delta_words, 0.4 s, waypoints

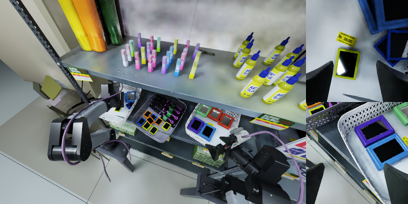R 297 549 191, -37 34 86, 92 0 40, 87. L -243 640 492, 2 69 72, 100 0 -2, 61. Camera 700, 0 79 62, 100 0 0

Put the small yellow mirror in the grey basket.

R left 2 down 9 near 1 ccw 1 L left 10 down 11 near 11 tipnear 2 cw 3 close 1
